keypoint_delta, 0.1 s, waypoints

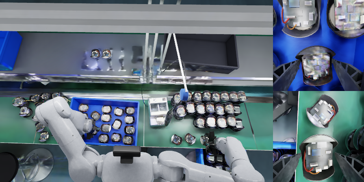R 474 1181 62, -14 97 19, -4 -20 98, 65. L -343 1232 140, 0 100 1, -8 1 -100, 64. Camera 1254, -1 94 35, 100 1 0

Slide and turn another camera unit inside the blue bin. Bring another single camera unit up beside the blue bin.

R490497499500498518501502489 L496499492501500512499501484
